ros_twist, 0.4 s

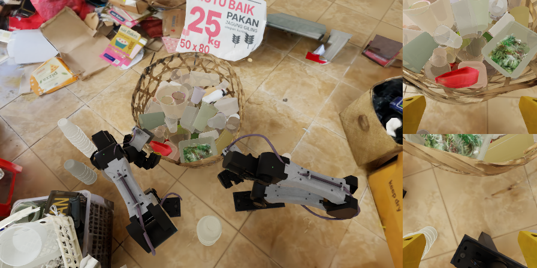R 92 -108 354, 36 23 -90, 50 -87 -2, 93. L 202 216 380, 53 -46 -71, -66 -75 -1, 93. Camera -168 29 1166, 47 -3 -88, -8 -100 -1

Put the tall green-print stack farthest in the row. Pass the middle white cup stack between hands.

right_twist: {linear: {x: -0.140, y: 0.110, z: 0.108}, angular: {x: 0.35, y: -0.42, z: 0.95}}
right_gripper: {position: 0.094}
left_twist: {linear: {x: 0.128, y: 0.260, z: -0.023}, angular: {x: -0.03, y: 0.00, z: 0.95}}
left_gripper: {position: 0.094}
